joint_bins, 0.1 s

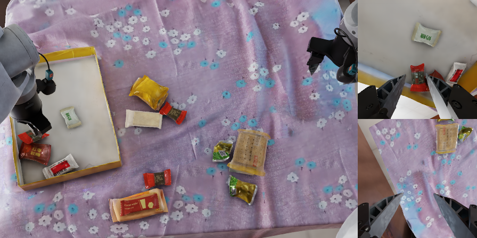R joints 54 -63 -121 -105 6 -32 4, 294 -444 157, 0 0 -100, 71 71 0, 66. L joints 6 -76 30 -46 -32 49 -63, 508 174 53, -7 19 -98, -94 -35 0, 43. Camera 100 2 825, 34 -17 -93, -44 -90 0

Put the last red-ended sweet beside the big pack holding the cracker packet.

128 128 128 128 128 128 128 202 129 128 128 129 128 128 129 130
